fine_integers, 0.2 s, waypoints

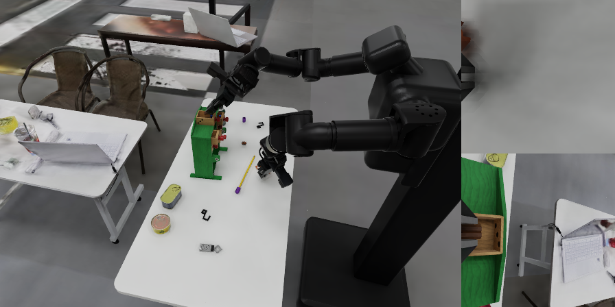R 658 -28 315, 65 9 -75, 13 -99 0, 16. L 413 2 19, 23 -24 -94, 72 69 0, 9. Camera 330 950 1042, 17 -70 -69, -97 -24 0
65777,-2834,31549,-28890,-1921,-10809,1644,41310,241,1936,11010,25931,-1937,940

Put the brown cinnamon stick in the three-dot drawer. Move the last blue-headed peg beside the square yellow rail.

67038,-2930,31949,-28861,-1774,-11143,0,41406,323,1838,11059,25906,-1873,2446
